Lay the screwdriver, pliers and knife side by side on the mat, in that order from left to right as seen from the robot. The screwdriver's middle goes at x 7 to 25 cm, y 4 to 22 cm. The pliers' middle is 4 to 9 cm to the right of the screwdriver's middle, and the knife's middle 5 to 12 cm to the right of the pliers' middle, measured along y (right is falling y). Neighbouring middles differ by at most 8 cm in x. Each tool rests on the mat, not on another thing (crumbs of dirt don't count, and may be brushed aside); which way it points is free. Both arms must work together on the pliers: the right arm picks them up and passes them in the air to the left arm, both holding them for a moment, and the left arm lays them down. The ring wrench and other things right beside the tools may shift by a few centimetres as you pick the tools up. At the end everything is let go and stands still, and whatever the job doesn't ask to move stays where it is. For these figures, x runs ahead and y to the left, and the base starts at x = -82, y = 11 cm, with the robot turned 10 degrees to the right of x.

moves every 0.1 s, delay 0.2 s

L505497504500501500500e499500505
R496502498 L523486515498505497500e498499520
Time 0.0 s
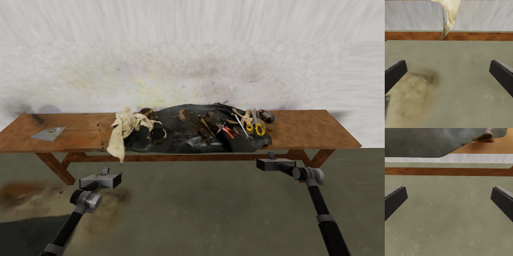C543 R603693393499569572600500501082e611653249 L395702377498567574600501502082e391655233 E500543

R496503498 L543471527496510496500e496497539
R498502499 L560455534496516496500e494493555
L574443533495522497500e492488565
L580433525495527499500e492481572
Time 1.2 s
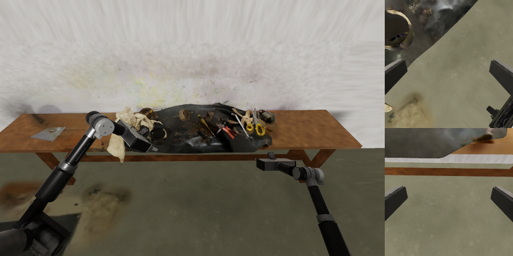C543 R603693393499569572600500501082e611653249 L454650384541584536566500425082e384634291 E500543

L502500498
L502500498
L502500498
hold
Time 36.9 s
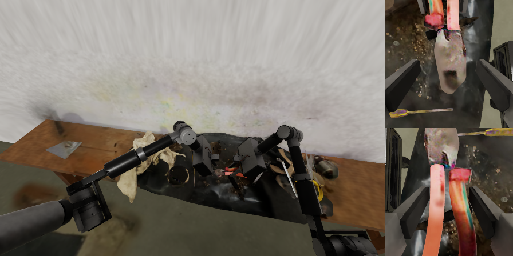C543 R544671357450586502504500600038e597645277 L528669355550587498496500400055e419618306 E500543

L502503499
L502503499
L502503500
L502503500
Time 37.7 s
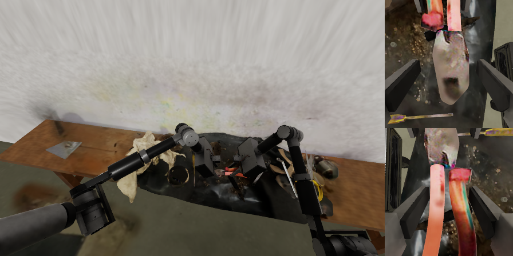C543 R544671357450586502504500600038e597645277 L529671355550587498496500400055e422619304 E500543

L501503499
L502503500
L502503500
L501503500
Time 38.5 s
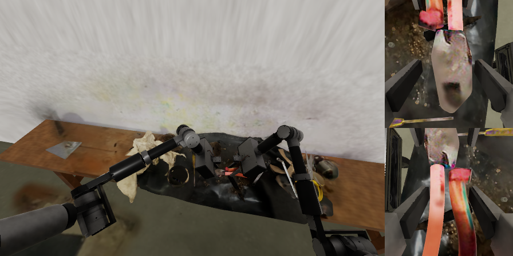C543 R544671357450586502504500600038e597645277 L530673355550587498496500400051e423620304 E500543

L500500500500500500487
L500500500500500500487
L501500500501500500487
L500500500500500500494
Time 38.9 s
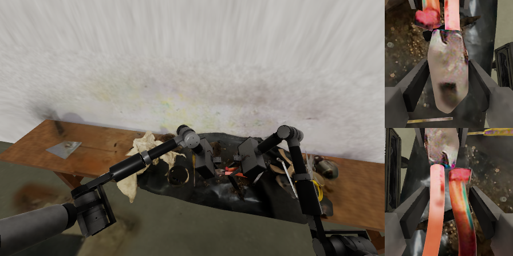C543 R544671357450586503504499600038e597645277 L530673355550587498496499400035e423620304 E500543

L500500500500500500494
L500500500501500500494
L500501499500500500504
hold
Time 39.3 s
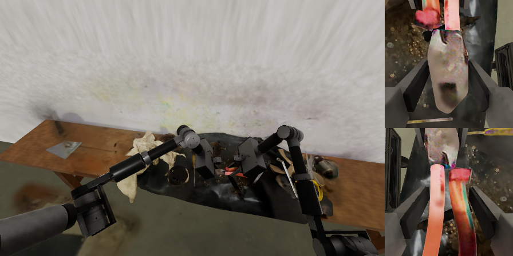C543 R544671357450587503504499600038e597645277 L530673355550587498496500400035e423620304 E500543

hold
hold
R500500501500500500521 L500500500500500500490
R500500500500500500521
R500500500500500500507
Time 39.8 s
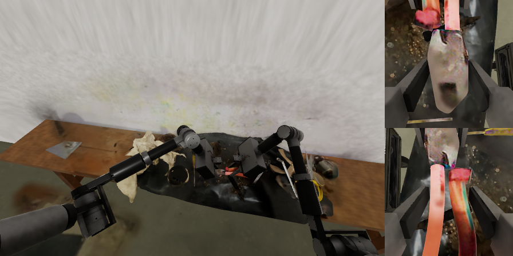C543 R544671357450587502504499600045e597645277 L530673355550587498496500400035e423620303 E500543

hold
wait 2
R500495500
R500490500
R500489501
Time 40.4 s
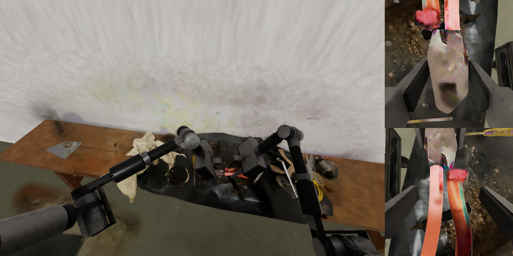C543 R544670357450587502504499600059e597645277 L530674355549587498496500400035e422620303 E500543

R500490501
R500494500
R500494500500500500492
R500493500500500500492
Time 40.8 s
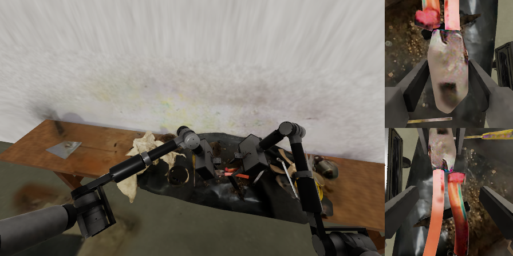C543 R545667357450587502504499600059e597644279 L530674355549587498496500400035e422620303 E500543

R500492501500500500495
R500494501
R500494500
R500495500
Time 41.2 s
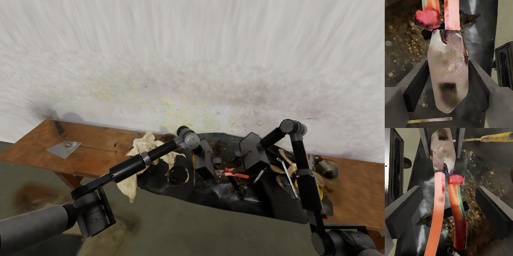C543 R545664357450587502504500600051e597643280 L530674355549587498496500400035e422620303 E500543

R500495501
R500496500
R500496500
R499496500
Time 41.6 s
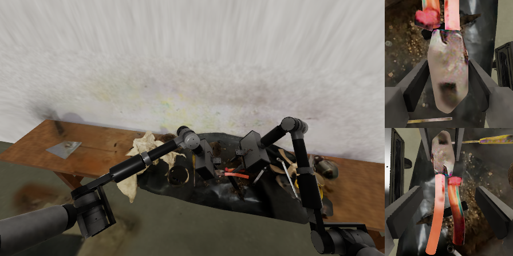C543 R545662357450587502504500600050e596642281 L530674355549587498496500400035e422620303 E500543

R499496500
R500497500
R500497500
R500497500
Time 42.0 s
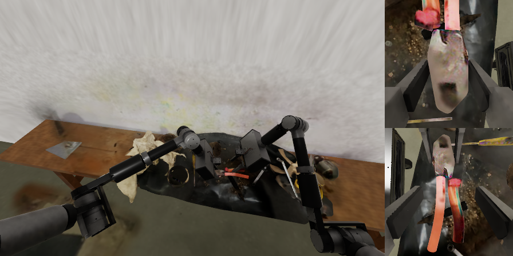C543 R545660357450587502504500600050e596642282 L530674355549587498496500400035e422620303 E500543

R500497501
R500497500
R500496500
R500496500
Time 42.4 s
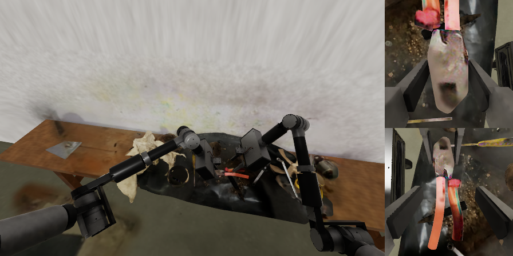C543 R545659357450587502504500600050e596642282 L530674355549587498496500400035e422620303 E500543

R499497500
R500499500
hold
hold
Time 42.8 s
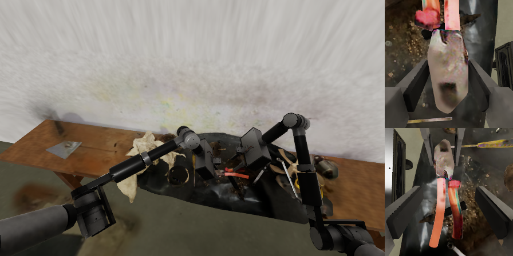C543 R545657357450587502504500600050e596641283 L530674355549587498496500400035e423620303 E500543

hold
L500501500e501500500
L499503500500498502490e501500499
L498505499499495503490e502501499
L498507498498494503490e502503497
L497509497498492504490e504504496
L496511497498490505490e504505495
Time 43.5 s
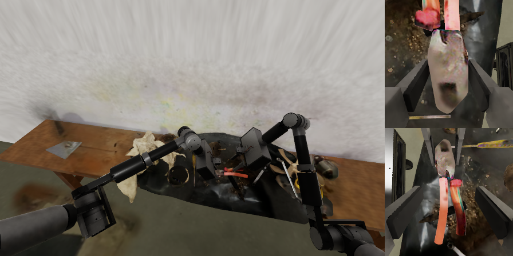C543 R545657357450587502504500600050e596641283 L529675355547588499501499400035e423620303 E500543

L496512497498489505490e504505495
L495513497498487506490e505505494
L494513497498485506490e506506493
L495513497498484506490e506506493
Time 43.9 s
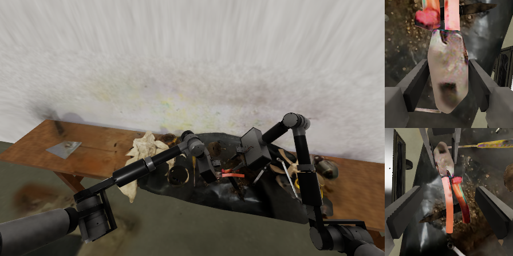C543 R545657357450587502504500600050e596641283 L527680354540592504518496402035e425622301 E500543

L495513497499483505490e507506493
L495511497500481505490e506507492
L495510497500481505490e507507491
L496509497501481504490e508506491
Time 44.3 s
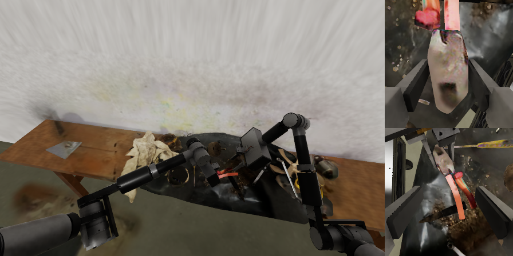C543 R545657357450587502504500600050e596641283 L525685354530595511544497410035e427624298 E500543

L496508498502479503490e507507491
L496506498503479503490e507507491
L496504498504480502490e507506490
L497502498504480501490e507506490
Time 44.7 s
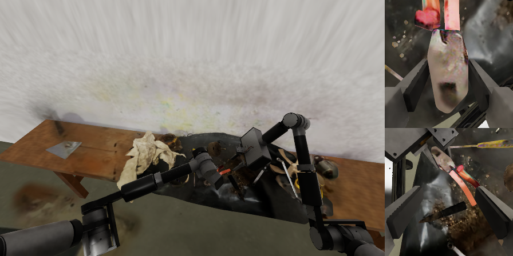C543 R545657357450587502504500600050e596641283 L522688353519596521570502429035e430627294 E500543

L498500498504480500490e507506491
L499499499505481499490e506505491
L499498499506482498490e505506491
L500497499506482497490e505505491
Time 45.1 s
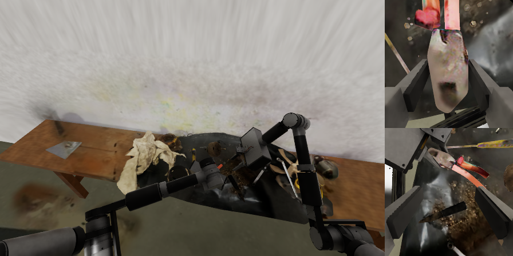C543 R545657357450587502504500600050e596641283 L521689353510594532589507454035e434629291 E500543

L500496499505484497490e505504492
L500495498505486497490e505504493
L501495498505487496490e504504493
L501496499505489497490e504503494
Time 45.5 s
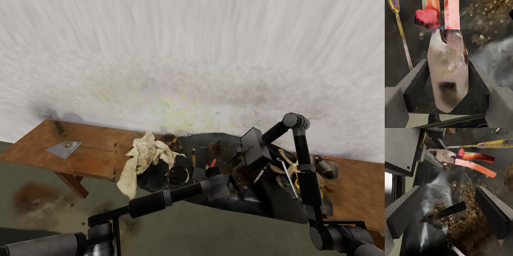C543 R545657357450587502504500600050e596641283 L520687354504591542598506479035e436631287 E500543

L501496499504490497490e504502495
L501496499503492497490e503502496
L500498499503495498490e502502497
L500499499502497499490e501501498
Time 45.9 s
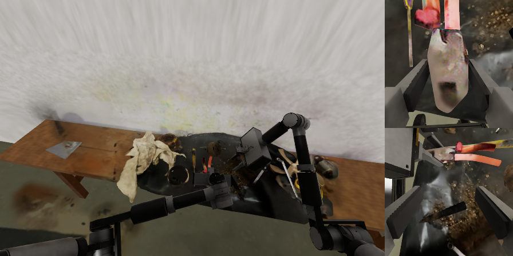C543 R545657357450587502504500600050e596641283 L521685353501588548600501496035e437632285 E500543

Le501499501
hold
hold
hold
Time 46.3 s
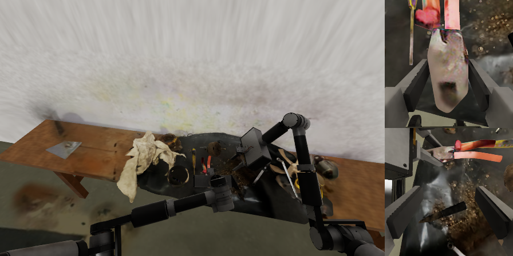C543 R545657357450587502504500600050e596641283 L521685353500587550600500500035e438633283 E500543

hold
L501506502
L501511504
L500513505e508507486
L500513505e510508482
L501514501
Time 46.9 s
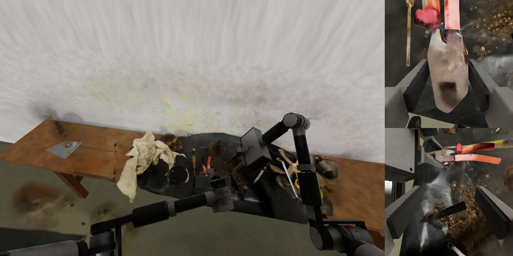C543 R545657357450587502504500600050e596641283 L521687354500586551600500500035e438633283 E500543

L500514503
L500513505
L500513505
L500513504
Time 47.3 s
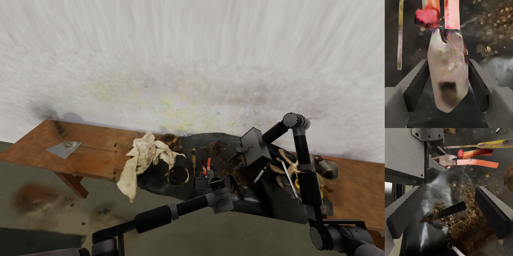C543 R545657357450587502504500600050e596641283 L521693355500587550600500500035e441635279 E500543

L499512504
L499510503
L500508501
L500505500500500500514
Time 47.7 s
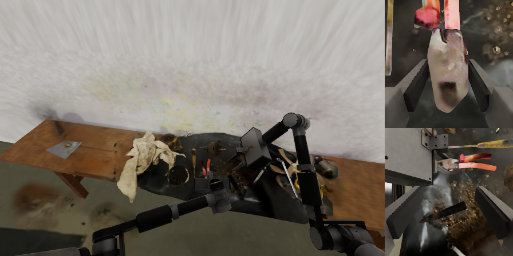C543 R545657357450587502504500600050e596641283 L521698357500587550600500500035e441635279 E500543

L500502500500501500513
hold
hold
hold
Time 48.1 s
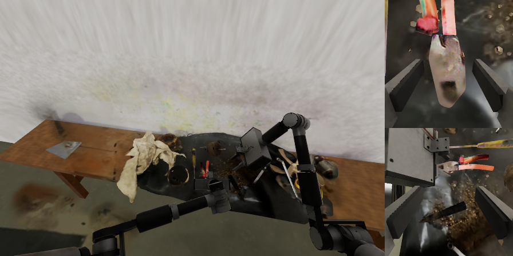C543 R545657357450587502504500600050e596641283 L521700357500587550600500500048e441635279 E500543

hold
L500494500
L500488500
L500486500
L500489500
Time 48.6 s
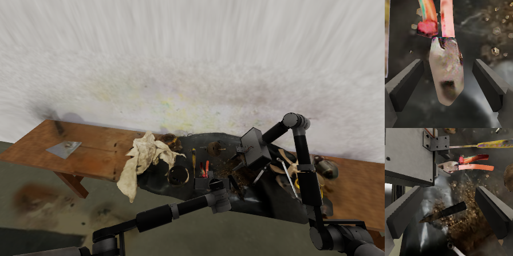C543 R545657357450587502504500600050e596641283 L522698357501586550600500499048e441634279 E500543

L500489501
L500487501
L500486500
L501486500
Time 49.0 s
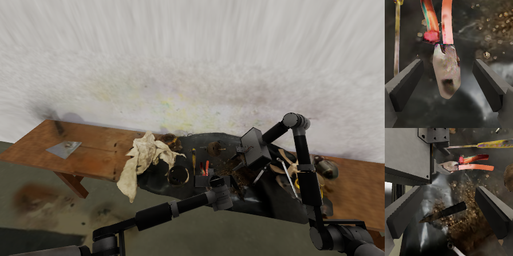C543 R545657357450587502504500600050e596641283 L522692357501586550600500499048e441634280 E500543

L501486500
L500486500
L500489501
L501495501
